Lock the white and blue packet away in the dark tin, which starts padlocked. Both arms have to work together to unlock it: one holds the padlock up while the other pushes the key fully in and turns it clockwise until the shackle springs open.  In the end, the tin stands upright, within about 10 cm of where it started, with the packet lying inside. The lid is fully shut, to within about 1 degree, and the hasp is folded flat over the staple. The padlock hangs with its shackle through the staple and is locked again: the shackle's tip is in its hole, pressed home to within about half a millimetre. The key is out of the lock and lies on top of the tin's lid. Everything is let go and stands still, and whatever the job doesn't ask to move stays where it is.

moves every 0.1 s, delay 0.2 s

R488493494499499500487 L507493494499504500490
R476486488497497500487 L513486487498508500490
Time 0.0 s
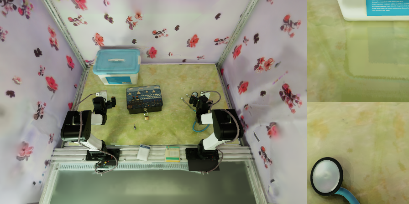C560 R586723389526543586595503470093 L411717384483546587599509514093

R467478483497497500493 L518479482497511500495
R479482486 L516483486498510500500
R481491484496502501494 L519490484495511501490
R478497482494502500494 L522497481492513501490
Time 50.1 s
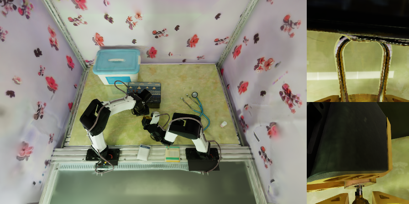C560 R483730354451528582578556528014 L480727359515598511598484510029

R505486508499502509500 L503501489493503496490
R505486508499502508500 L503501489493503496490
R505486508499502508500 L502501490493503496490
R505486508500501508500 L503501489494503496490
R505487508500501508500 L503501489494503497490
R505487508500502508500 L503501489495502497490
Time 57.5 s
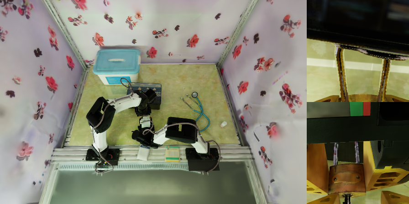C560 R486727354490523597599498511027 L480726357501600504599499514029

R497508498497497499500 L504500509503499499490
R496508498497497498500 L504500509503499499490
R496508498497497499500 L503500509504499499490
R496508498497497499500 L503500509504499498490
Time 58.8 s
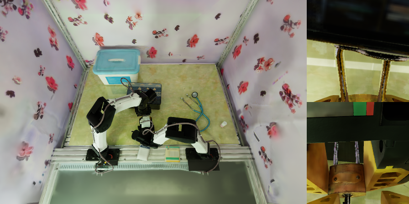C560 R486727354490524597599498511027 L480726357500600503599499514029

R498502492497497499500 L503500509504499499490
R498504492497496499500 L503500509503499498490
R498505492497496499500 L503500509503499498490
R498505492497496499500 L503500509503499498490
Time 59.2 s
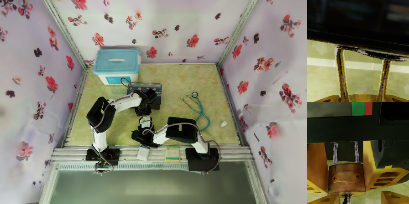C560 R487727354490524597599498510027 L480726357500600503599499514029

R498506492497496499500 L503500509503499498490
R498506492497496499500 L503500509503499498490
R498506493497496499500 L504500508503499498490
R498506493497496499500 L504500507503500499490
R499506493497497499500 L503500506
R499505494497497499500 L503500506
R499505494497497499500 L502500507
R499505494497497498500 L502500507
R499505494498497498500 L502500507503499499490
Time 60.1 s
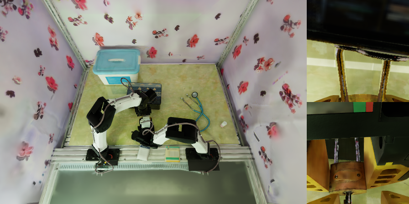C560 R486727353490524597599499511027 L480726357500600503599499514029

R499505494498496498500 L503500506
R499505494498497498500 L502500506
R499505494497497498500 L502500507
R499506494497497498500 L502500507
R499505494498496498500 L502500507
R499505494498496498500 L502500507
R499505494498497498500 L502500506
R499506494497497498500 L503500506
R499506494497497498500 L502500505
R498505494498497499500 L501500504
R497503495498497500500 L500499502
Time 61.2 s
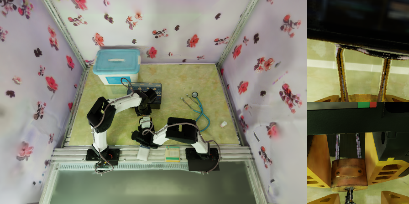C560 R487727353490525596599497511027 L481726358501600505599498514029

R497503495498497500500
R497503495498497500500
R497503495498497500500
R497503495498497500500
R497503495498497501500
R498503496498497501500
R499502497
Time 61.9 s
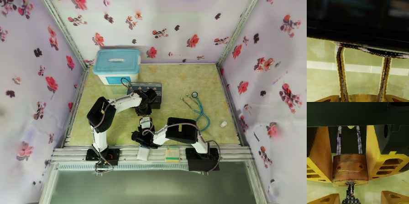C560 R487728353490525596599496511027 L481726358501600505599498514029

hold
R499499499
R499498499
R499498499
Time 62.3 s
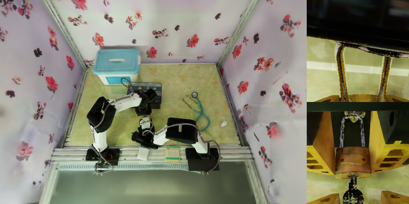C560 R486729352488527596599495513027 L481726358501600506599498514029

R499499500
R498499501
R497500502
R497500503
R496501504
R496500505
R495498505501500503500
R494496505501500504500
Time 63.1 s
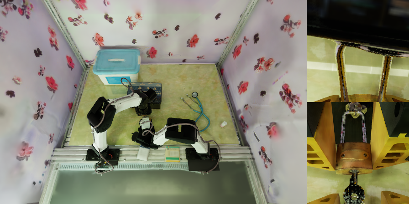C560 R486730352488527595599494514027 L481726358501600506599498514029

R493495505501501505500
R494494505501501506500
R494493505501501506500
R493493505501501506500
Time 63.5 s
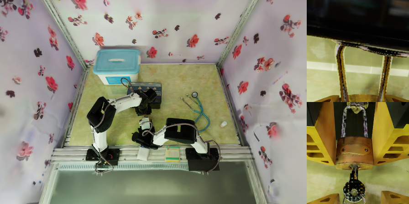C560 R486731351488528595599492515027 L481726358501600506599498514029

R493493505501501506500
R493493505501501506500
R493493505501501506500
R493493505501501506500
R493493505501501506500
R495493504501501505500
R497496502501500503500
R498498501
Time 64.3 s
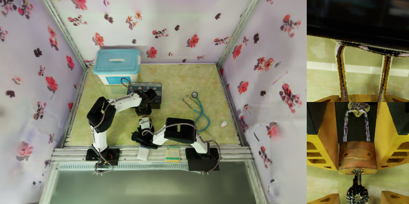C560 R485731352488527595599495514027 L481726358501600506599498514029

hold
hold
hold
hold
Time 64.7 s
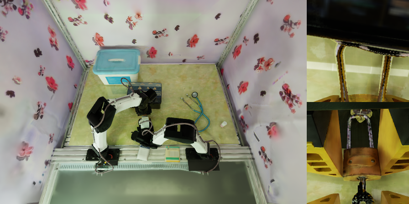C560 R485730353487526596599497514027 L481726358501600506599498514029

R502500501500500500490
R502500502500500500490
R502500502500500500485
R502501500500499500490
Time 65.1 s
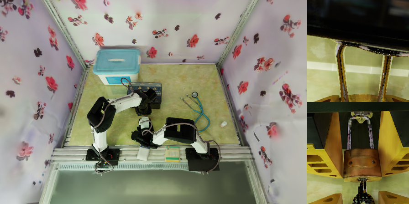C560 R484730353487526596599497514021 L481726358501600506599498514029

R502501499500499500494
R502501499500499500494
R502501499500500500494
R502500499
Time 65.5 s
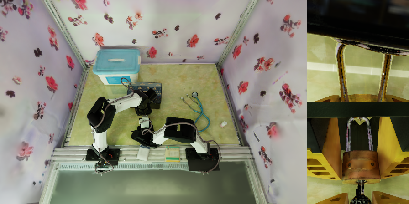C560 R484729354487526596599497514015 L481726359500600506599499514029

R502500500 L501500498
R502498502500500501490 L500501496498501500490
R502497504501501502490 L500502494497501500490
R502495507 L499502492496501500490
R503494508501502503490 L499503490495501500490
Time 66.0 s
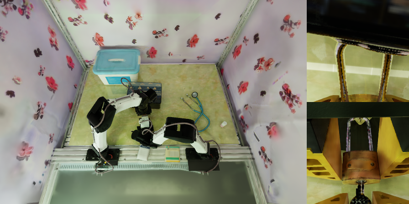C560 R484729354487526596599497514015 L481726359500600506599499514029

R503494506501502502490 L499503490495501500490
R503494506501502502490 L499503489495501500490
R502492507502502503490 L499504487494501500490
R502491509502502503490 L499504487493501500490
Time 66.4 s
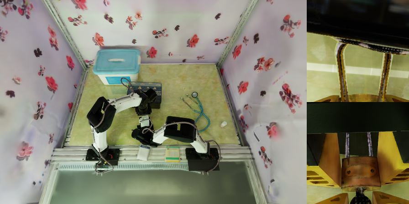C560 R484729355487526596599497514015 L481726359501600507599498514029

R502491509502503504490 L498504486493501501490
R502491508502503504490 L498504485493501501490
R502491507502503504490 L498504484493501501490
R502491507502503504490 L498504484492501501490
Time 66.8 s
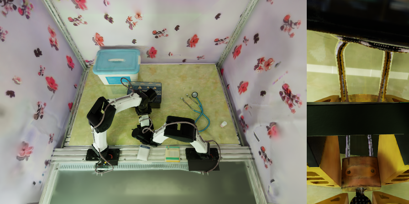C560 R484729356487526596599496514015 L481726360501600508599498515029

R502491507502503505490 L497504484492501501490
R502491507502503505490 L498504484492501501490
R502491507502503505490 L498504484492501501490
R502491507502503504490 L498504484492501501490
R502491507502503504490 L498504484492501501490
R502491506502503504490 L498504483492502501490
R501491506502503504490 L497504483492502501490
R501491506502503504490 L497504483492501501490
R501491506502503504490 L497504483492501501490
R501491506502503504490 L497504484492501501490
R501491506502503504490 L497504484492501501490
R501491506502503504490 L498504483492501501490
R501491506502503504490 L497504483492502501490
R501491506502503504490 L497504484492501501490
R501491506502503504490 L497504484492501501490
R501491506502503504490 L497504484492501501490
R501491506502503504490 L497504483492502501490
R501491506502503504490 L498504484492501501490
R501492505501501508504 L498504485493502500490
R501493504500500511500 L498504486494502499490
R501492504497498517500 L498504485494502497490
R502492504496497521500 L499504485494503496490
R502490504493496524500 L500503485494503494490
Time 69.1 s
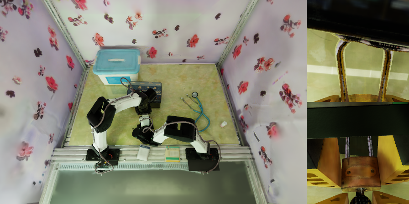C560 R484729356486526596599498514015 L481726360501600508599498515029

R502489504492495526500 L500502485494504494490
R502489505490494526500 L500502485494504493490
R502489505490494526500 L501502485494504493490
R502488505489494525500 L501502484494505493490
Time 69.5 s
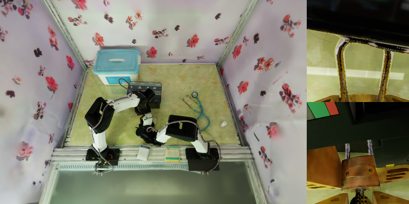C560 R483730356476529593596518520015 L480727360505599509599493515029

R503488505489493525500 L501502484494505493490
R503488505489493524500 L502502484494505494490
R503488505489493523500 L502503484494506494490
R502487505490493522500 L502503483494506494490
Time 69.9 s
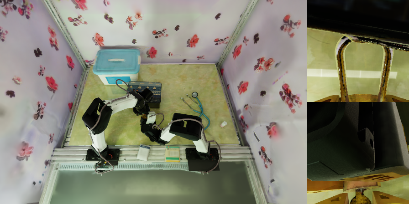C560 R482730356462533586589539525015 L480727360511599510598487514029

R502486506490493522500 L502501483495507494490
R502486505493496517500 L502501483494507495490
R502485505496499513500 L502501483494507497490
R503485505499501509500 L502501482494507498490
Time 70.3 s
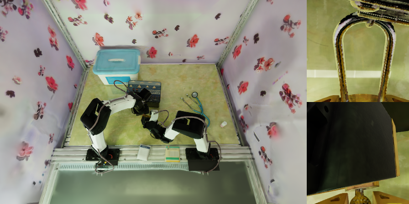C560 R482730356450535579580553527015 L480728360515598510597483515029

R504485504500502508500 L503501481494507498490
R504485504500502507500 L503501481494507498490
R504485504500502507500 L503501482494507498490
R504485505500503506500 L503501482494507498490
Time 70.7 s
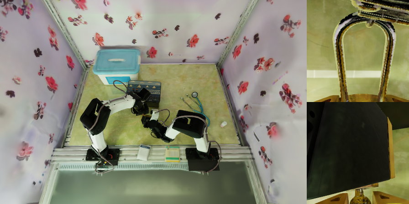C560 R481730356446535576576559527015 L479728361516598510597482514029

R504486505501503506500 L503501482494507498490
R505491500500502503500 L504499487496506498490
R505497494500501499500 L504498492498505498490
R505499492501503494514 L505497494499505498490
R505501490502504489507 L505496496500505499490
R506500489503505488507 L504497497500505499490
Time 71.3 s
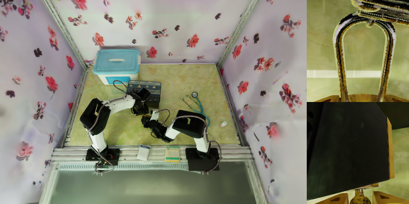C560 R481730356446535576576559527017 L480728360517598510597482514029

R503498488504504488500 L503497499501504500490
R507491480503503489500 L503497500501504500490
R508482472502502492500 L503497500501504500490
R511470473502498495505 L503497500501503500490
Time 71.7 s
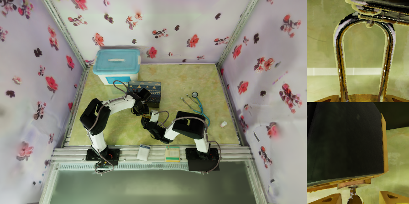C560 R483732355453537580582552524025 L480727360517598509597482513029

R517467477502496496505 L503497500501503500490
R527475489503491494506 L503497500501503501490
R531484495504486492500 L503497500501503502490
R530491501506479491506 L503497500500502504490
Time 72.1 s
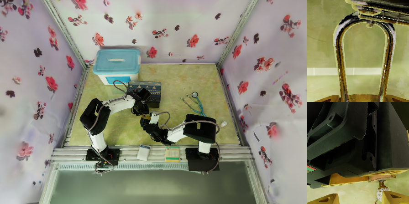C560 R483721349451534581581552527029 L480727360517598508597482513029

R524490503507473492500 L502497501500501506490
R518483504509469496505 L502498502500500508490
R513477503510467499500 L501501502500500511490
R509476497511464500505 L501504505501499511490
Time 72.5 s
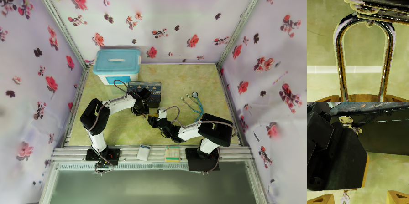C560 R496717354444535575581544540036 L480726358516598507598483513029

R505479490510461499500 L498505509502498512490
R503482489510460498505 L497505511503498511490
R502486489510459497500 L497504512504498510490
R496493494510459495506 L498504512504498508490
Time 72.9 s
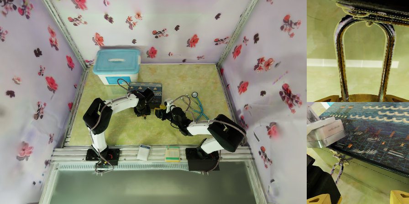C560 R504710363430529565571538559042 L481726356509600503599490513029

R491494500511459494505 L498504512505499506490
R487501505510460492506 L498504512505499505490
R488508506509462491500 L498504512505499505490
R490510506508463491506 L498504512505499505490
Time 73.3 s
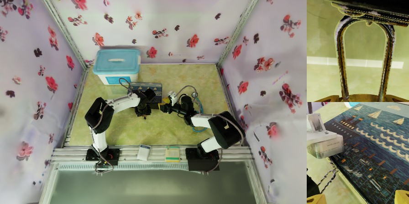C560 R508706371416526548554526580049 L481725356506600502599494514029

R491512504507465492505 L498504512505499505490
R493511494503471494500 L498504512505499505490
R494513489500475495500 L498504512505499505490
R494514487498477496500 L499504512505499504490
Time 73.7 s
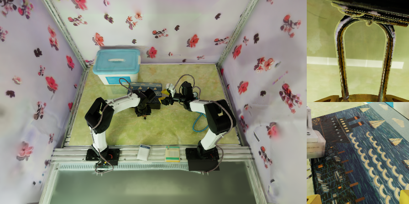C560 R507706382409530529533509594055 L481726356506600502599494514029

R495513491498480497500 L500502511504499503490
R496511489496483498500 L500500508503500501490
R496511485495486499500 L501500507
R495510484494488500500 L500500506
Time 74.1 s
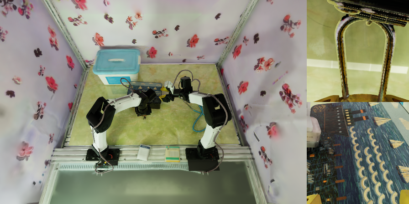C560 R506708386408533518520502598055 L481726357502600504599497514029

R495510484493489501500 L500500505
R495509486492490502500 L500500505
R495506486492491502500 L501500505
R494505486493491502500 L500500506
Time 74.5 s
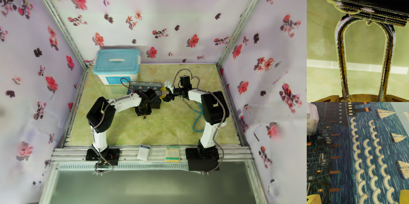C560 R507711388408536513514498599055 L481726358502600504599498514029

R494503484492492503500 L500500506
R494503483492493503500 L500500505
R495502482491493503500 L501500505
R494501482491493503500 L501500505
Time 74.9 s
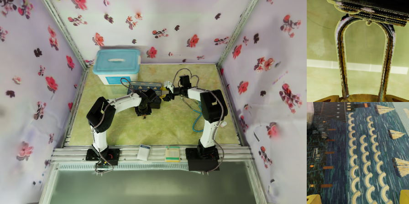C560 R507713389408537511511497599055 L481726358502600504599498514029

R494501482491494503500 L500500506
R494501482491494503500 L501500506
R494501482491494504500 L500500505
R494501482491494503500 L500500505
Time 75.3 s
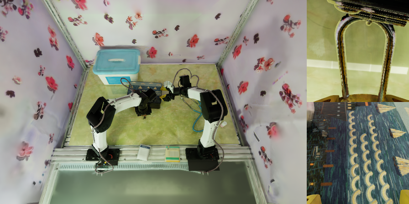C560 R507713389408538511510497599055 L481726358502600504599498514029

R494501482491494503500 L500500506
R494501482491494503500 L500500505
R494501482491494503500 L500500506
R494501483491494503500 L500500505
R494500484492495503500 L500500505
R495500488494496503500 L500500506
R496499490495497502500 L500500506
R496500490495497502500 L501500505
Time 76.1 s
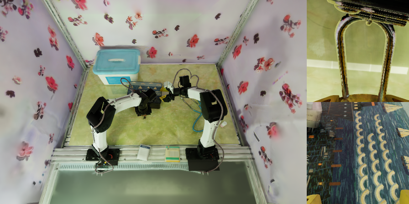C560 R507714388407537508508500600055 L481726358502600504599498514029

R496500490496497502500 L500500506
R496500490496497501500 L500500506
R496501491496497501500 L501500505
R496501491495497501500 L501500505
R497501491495497501500 L500500506
R496500491496497501500 L500500505
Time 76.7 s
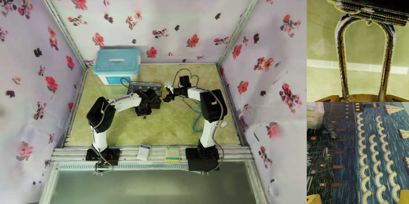C560 R506713387407536507507501600055 L481726358502600504599498514029

R496500491496497501500 L501500505
R496500491496497502500 L500500506
R496500492496498502500 L500500506
R496500492496498502500 L501500505
